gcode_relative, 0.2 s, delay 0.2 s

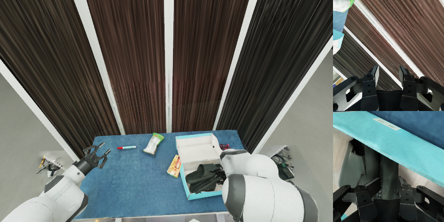R 391 -306 75, 22 41 -89, -78 -47 -41, 31. L 434 342 356, 83 -56 -2, 43 61 67, 38. Camera -42 -16 1154, 69 3 -73, 3 -100 -2

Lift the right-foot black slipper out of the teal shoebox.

T1 G91 G1 X0.3 Y1.1 Z7.0 A-2.3 B-1.2 C0.1 S0.0
T2 G91 G1 X0.0 Y0.0 Z0.0 A0.0 B0.0 C0.0 S37.8
